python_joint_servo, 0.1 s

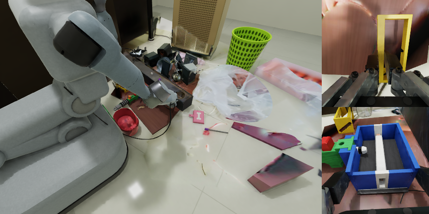R joints -27 84 -45 28 24 30 -47, 406 136 39, -5 89 -46, 100 6 1, 88. L joints -28 -53 142 -90 -66 3 4, 310 342 59, 0 -9 -100, -98 -20 2, 10. Camera -97 -660 893, 43 53 -74, 77 -63 0
right.servo_j([-0.476, 1.462, -0.784, 0.481, 0.417, 0.515, -0.825])
right.gripper.move(0.088)
left.servo_j([-0.484, -0.926, 2.471, -1.574, -1.147, 0.058, 0.077])
left.gripper.move(0.010)

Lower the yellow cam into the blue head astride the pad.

right.gripper.move(0.047)
left.servo_j([-0.625, -0.896, 2.524, -1.682, -1.130, 0.088, 0.099])
left.gripper.move(0.000)
